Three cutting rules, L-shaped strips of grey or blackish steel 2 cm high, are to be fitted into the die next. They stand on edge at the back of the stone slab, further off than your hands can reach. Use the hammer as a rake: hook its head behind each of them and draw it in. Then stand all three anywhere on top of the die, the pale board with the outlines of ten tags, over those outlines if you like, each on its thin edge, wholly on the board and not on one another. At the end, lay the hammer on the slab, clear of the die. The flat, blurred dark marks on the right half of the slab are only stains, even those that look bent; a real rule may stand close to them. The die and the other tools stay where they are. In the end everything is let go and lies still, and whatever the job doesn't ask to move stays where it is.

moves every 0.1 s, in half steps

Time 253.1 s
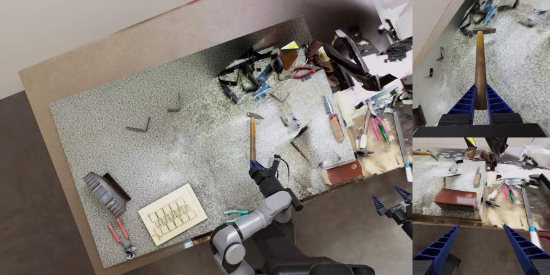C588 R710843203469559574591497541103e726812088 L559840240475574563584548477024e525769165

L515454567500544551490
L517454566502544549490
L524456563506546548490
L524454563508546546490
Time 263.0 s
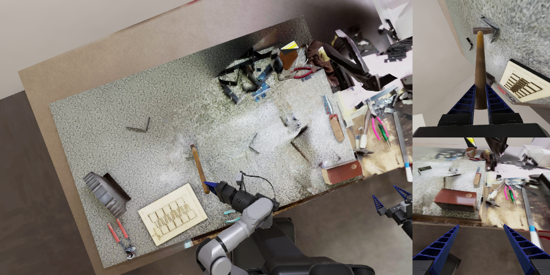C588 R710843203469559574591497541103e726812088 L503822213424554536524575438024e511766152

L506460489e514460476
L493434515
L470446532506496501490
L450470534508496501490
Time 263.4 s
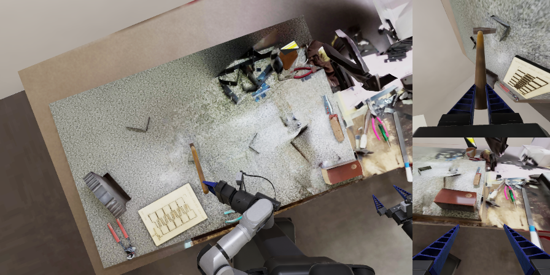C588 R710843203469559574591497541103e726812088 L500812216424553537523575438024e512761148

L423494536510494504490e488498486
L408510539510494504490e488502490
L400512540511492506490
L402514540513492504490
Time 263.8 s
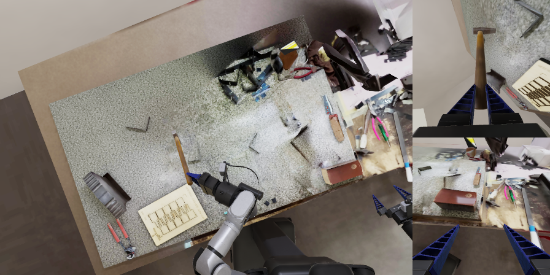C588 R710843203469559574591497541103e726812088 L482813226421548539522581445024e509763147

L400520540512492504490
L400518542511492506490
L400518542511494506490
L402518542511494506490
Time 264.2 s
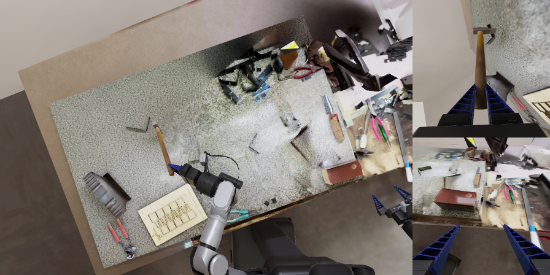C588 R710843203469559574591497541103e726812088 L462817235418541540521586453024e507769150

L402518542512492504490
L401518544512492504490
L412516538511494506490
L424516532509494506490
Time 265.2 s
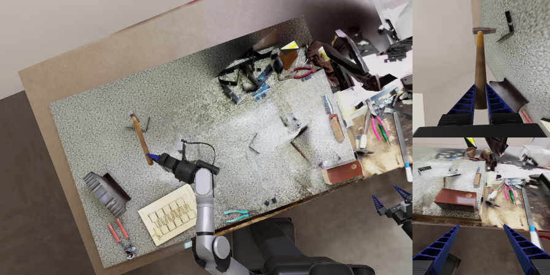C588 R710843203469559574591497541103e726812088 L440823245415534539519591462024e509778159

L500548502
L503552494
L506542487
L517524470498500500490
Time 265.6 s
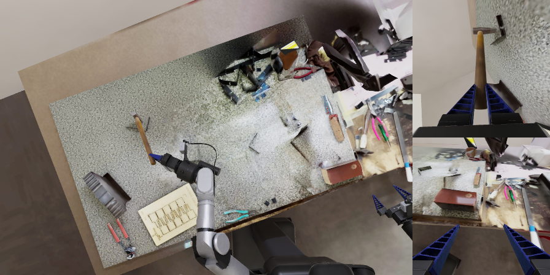C588 R710843203469559574591497541103e726812088 L442832244415535539520591463024e508780159

L524508455
L527494448496500499490
L533492449494500497490
L534488445491500494490
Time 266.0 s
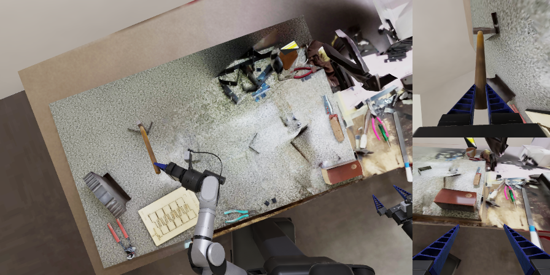C588 R710843203469559574591497541103e726812088 L447831234415537538521589459024e504776152

L534484441489502494490
L536482431489500494490
L541480424489500494490
L546480422489502494490
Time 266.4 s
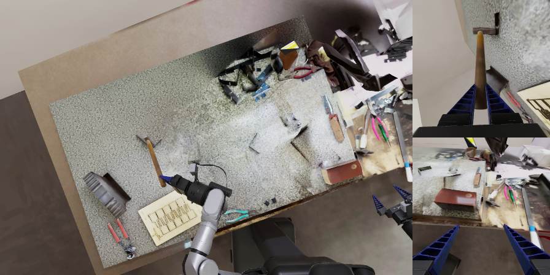C588 R710843203469559574591497541103e726812088 L455827219417544534525584452024e498772140

L546482422487502492490
L545482424487500492490
L545478426489500494490
L541480436491502494490
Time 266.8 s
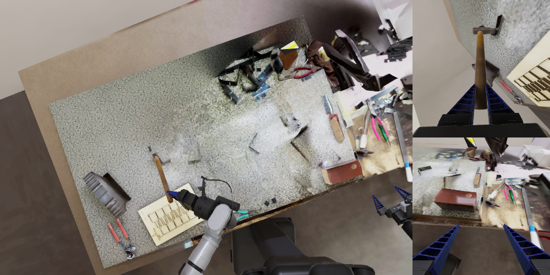C588 R710843203469559574591497541103e726812088 L463823202419551529529578444024e493773130

L538486442491502494490
L532488453493502495490
L525488460495502495490
L514492478
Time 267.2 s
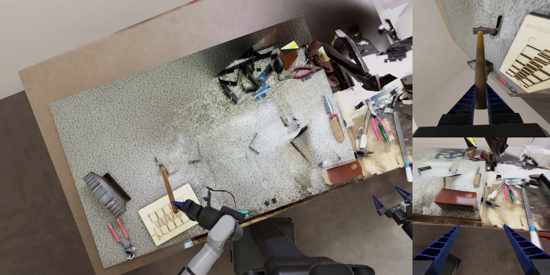C588 R710843203469559574591497541103e726812088 L468821193421555526531574440024e490775124

L507496495
hold
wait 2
L504472513
L506444525
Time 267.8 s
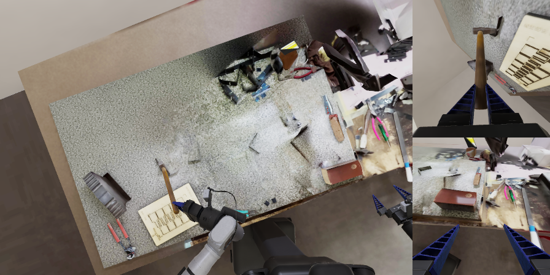C588 R710843203469559574591497541103e726812088 L469818194421556527531573439024e491774125

L516444537508498499490
L524462537513494496490
L543498544524490492490
L560524553535486488490
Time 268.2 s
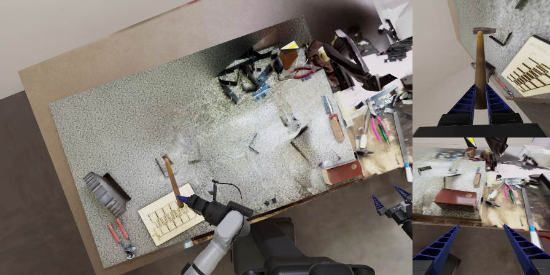C588 R710843203469559574591497541103e726812088 L476813202422555530538580453024e497767132

L566544554536486482490
L562548553536484478490
L560556555540480470490e541478543
L560562555542478467490e536486541
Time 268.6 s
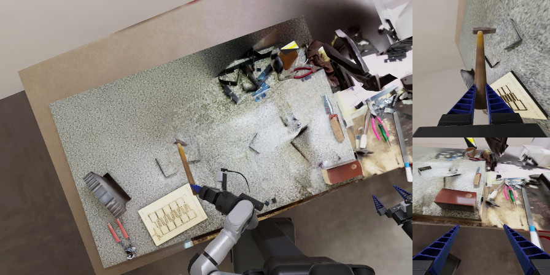C588 R710843203469559574591497541103e726812088 L490825214429560537559579484024e504764142

L555568556542480465490
L559578559543482463490
L560584563543486461490
L559586569543488461490
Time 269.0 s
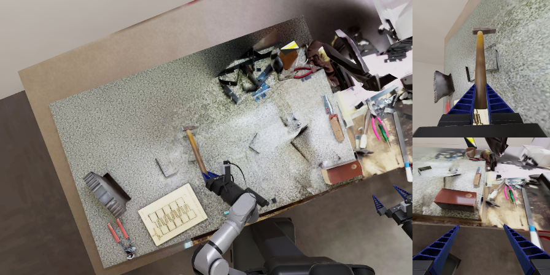C588 R710843203469559574591497541103e726812088 L503841227442564550579558517024e508767149

L557584568537490460490
L557580570533492461490
L549566569531494463490
L546560566526496466490
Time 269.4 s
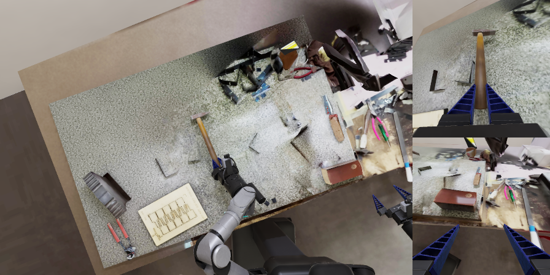C588 R710843203469559574591497541103e726812088 L515856242458565564591527533024e510774157

L540550562521496469490
L539546559519498471490
L531556554522498477490
L529570547525498484490
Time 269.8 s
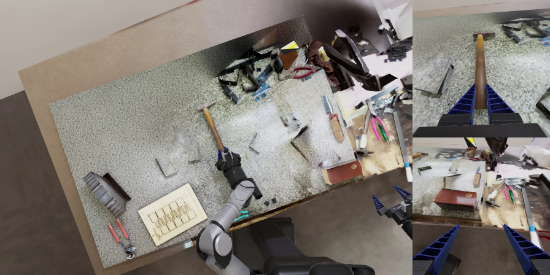C588 R710843203469559574591497541103e726812088 L524866255469559574593503537024e512782162

L516552523512500492490
L501520504
L496506497
L499506496
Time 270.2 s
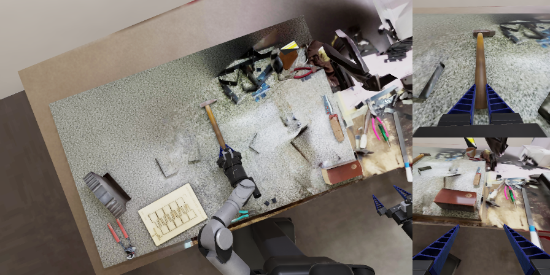C588 R710843203469559574591497541103e726812088 L525870257470558576593500537024e513786165

L499506496
L499506496
L499506496
L498504498
L498504498
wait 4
L498500500500500500519
L498500500500500500519
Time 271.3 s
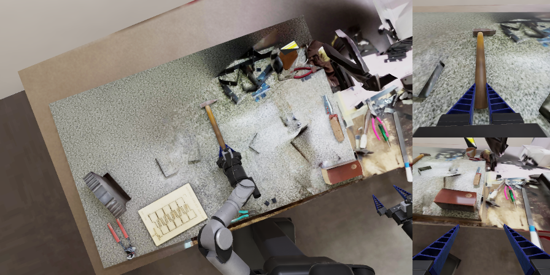C588 R710843203469559574591497541103e726812088 L525871256471558576593499537033e513786165

L500500500502500502516
hold
hold
hold
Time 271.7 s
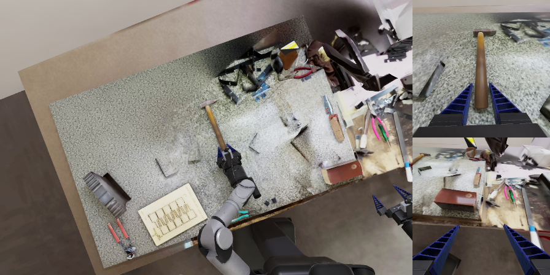C588 R710843203469559574591497541103e726812088 L525871256470558576593500537042e513786164

hold
L503462496
L504426490
L526426500494516499500
L550450504486534500500
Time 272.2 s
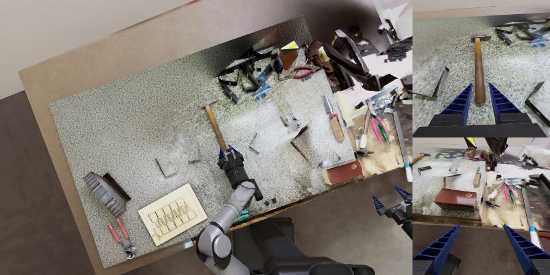C588 R710843203469559574591497541103e726812088 L529861255476562575596502528042e511779161

L565472509480546501500
L571486512475554502500
L567488513477552502500
L540486513488532500500
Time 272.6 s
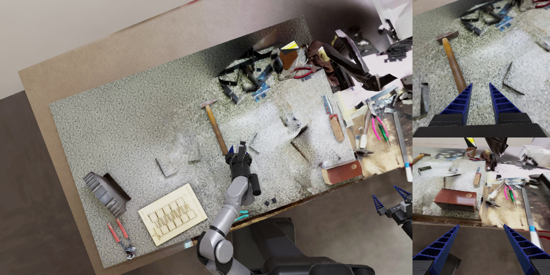C588 R710843203469559574591497541103e726812088 L543858256502574567599505491042e512775160

L533490512490526500500
L531496507488524500500
L540490513488530500500
L535494510490526500500
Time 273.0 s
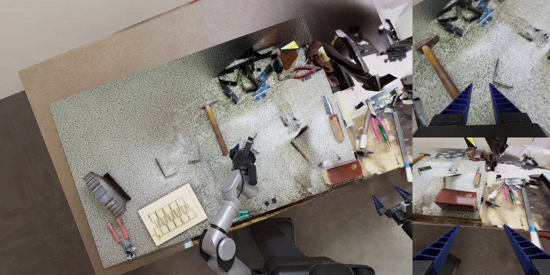C588 R710843203469559574591497541103e726812088 L550858257514580558595505470042e515776162

L544492514486530500500
L535496506486526500500
L537504510488524498500
L537520508486530502500
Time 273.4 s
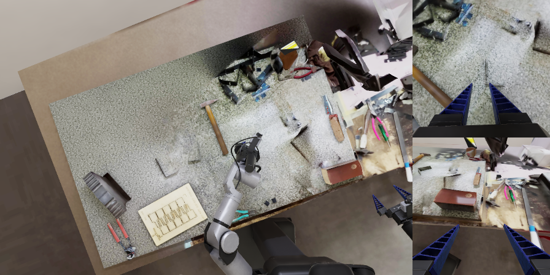C588 R710843203469559574591497541103e726812088 L559859257525586545586501449042e519781167

L527514507492516499500
L503500507
L495498503
hold
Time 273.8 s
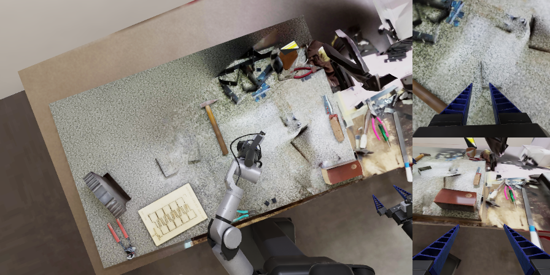C588 R710843203469559574591497541103e726812088 L560860258527587542584500446042e522785170

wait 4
L512532512
L526564525
L525566522
L513544520
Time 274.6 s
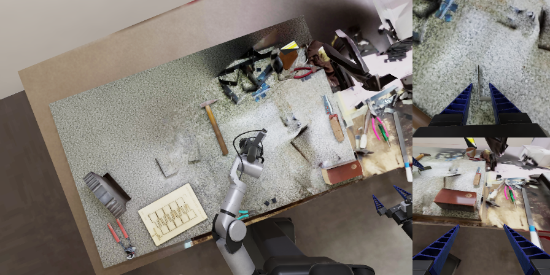C588 R710843203469559574591497541103e726812088 L565870262527587542584500446042e527791174

L504520513500500500460
L501506504500500500460
L500498502500500500473
L500500500500500500493
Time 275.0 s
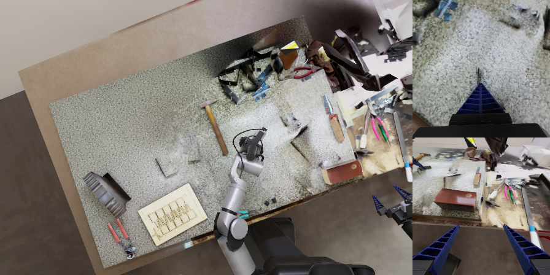C588 R710843203469559574591497541103e726812088 L565872263527587542584500446001e529793175

hold
hold
hold
L500490500
L500480500
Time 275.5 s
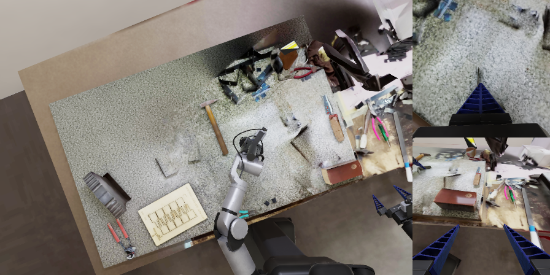C588 R710843203469559574591497541103e726812088 L565871263527587542584500446001e529792175

L500452500
L502432500
L504452503
L500484502
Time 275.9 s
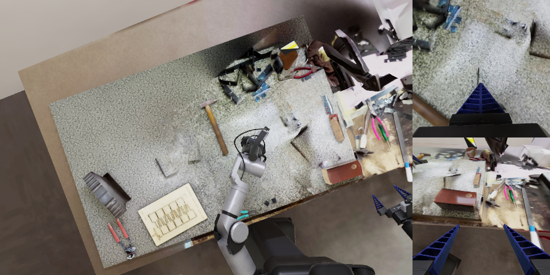C588 R710843203469559574591497541103e726812088 L565862263527587542584500446001e528787173

hold
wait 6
L466484472500494500500
L431468442500486500500
L411468426502484500500
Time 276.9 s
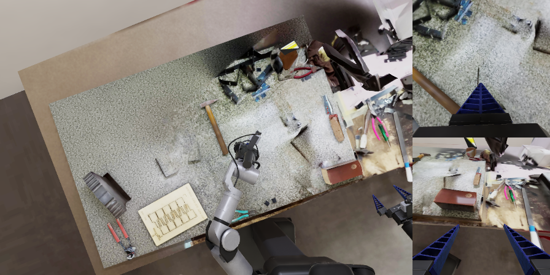C588 R710843203469559574591497541103e726812088 L554858256524586544588500453001e518782166

L419482417500486500500
L411494412498486502500
L407498411500484502500
L405500411500482500500
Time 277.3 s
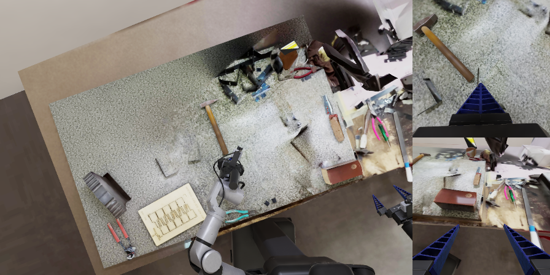C588 R710843203469559574591497541103e726812088 L534856238517587547594500465001e501776148

L408500409500484498500
L405500411500482500500
L403502411500482500500
L407502413500482500500
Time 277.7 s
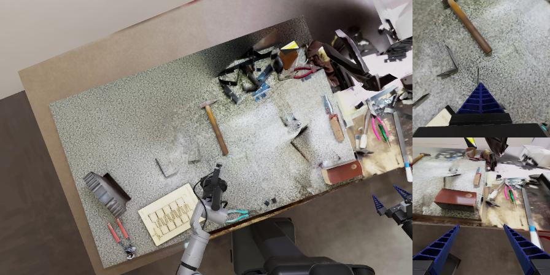C588 R710843203469559574591497541103e726812088 L513856220511587549598500478001e490778126

L403502413500482500500
L405500413500482500500
L403500413500480500500
L403498415500482500500
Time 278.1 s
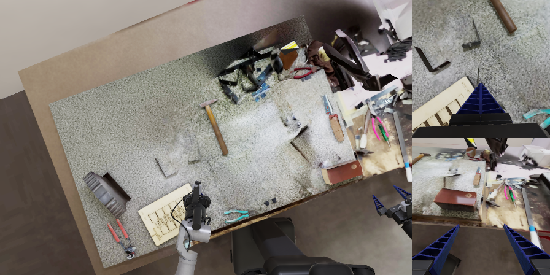C588 R710843203469559574591497541103e726812088 L492857201504587549600500492001e486784105

L401498416500482500500
L400496418500480498500
L399498416502478500500e519510426
L397498416502478500500e521506435
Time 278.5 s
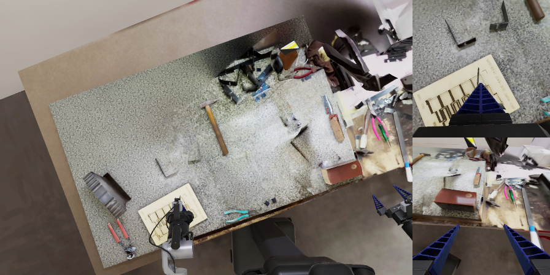C588 R710843203469559574591497541103e726812088 L472856184497587550600500506001e488789088

L395498413500480500500
L395496415500480500500
L393496415500478500500
L405506423502480500500
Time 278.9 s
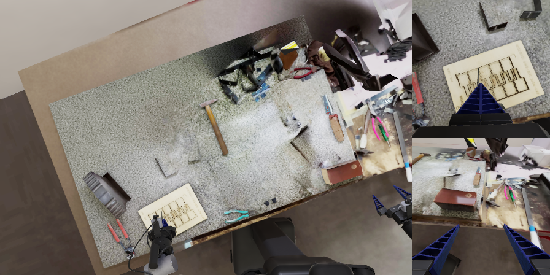C588 R710843203469559574591497541103e726812088 L451856166490587549598500519001e491792079

L418516431502482500500
L454538462500490500500
L480554488
L498536500
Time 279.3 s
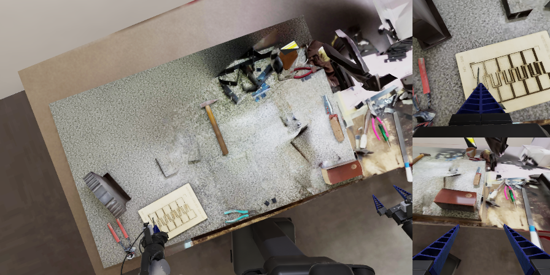C588 R710843203469559574591497541103e726812088 L442864159488587548597500525001e492795077

L500512500
hold
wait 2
L500504502
L500508502
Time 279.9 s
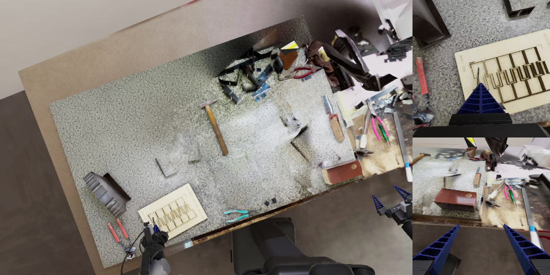C588 R710843203469559574591497541103e726812088 L442865159487587548597500525001e492795077

L500510500
L500510500
L500510502
L500508502
